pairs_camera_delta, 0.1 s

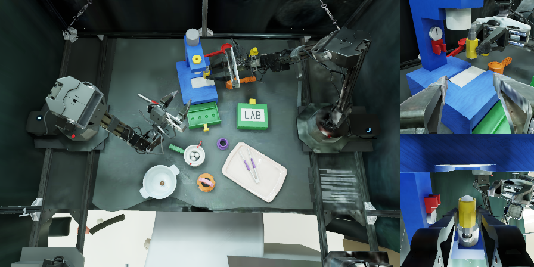R 28 -225 961, -98 18 4, 17 95 -28, 24. L -62 -130 928, 58 -79 18, 81 55 -18, 50. Camera 983, 1 -27 -96

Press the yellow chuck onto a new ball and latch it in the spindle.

R: position x=-17 y=+6 z=+6 rotation rx=-0.1 ry=+0.4 rz=-0.4 grip=-11 | L: position x=-4 y=+0 z=+8 rotation rx=+0.6 ry=-1.4 rz=-0.2 grip=+1
